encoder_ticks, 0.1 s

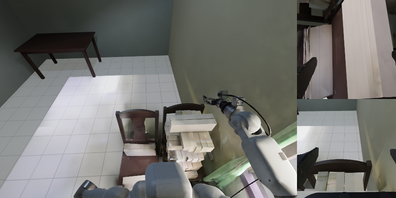R joints -36 -59 27 105 153 -35 7, 498 -350 889, 90 0 -44, 0 -100 -1, 100. L joints 39 -38 101 -94 5 24 -72, 155 154 77, 77 -46 -44, -51 -3 -86, 100. Camera -47 55 1485, 67 -1 -74, -4 -100 -2
1635,1382,2360,3244,3794,1655,2126,100,2497,1615,3198,981,2105,2322,1229,100

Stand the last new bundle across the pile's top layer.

1635,1382,2360,3244,3794,1655,2126,100,2551,1565,3145,1091,2106,2279,1234,100
